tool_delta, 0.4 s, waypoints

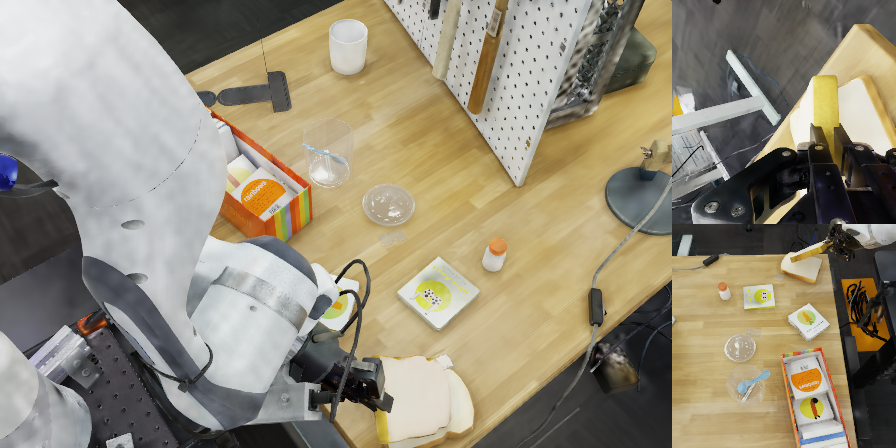R 55 823 313, 67 72 -20, -69 70 21, 10. Camera 944, 0 81 58, 100 0 0

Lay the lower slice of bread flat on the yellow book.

R501498498501501501490
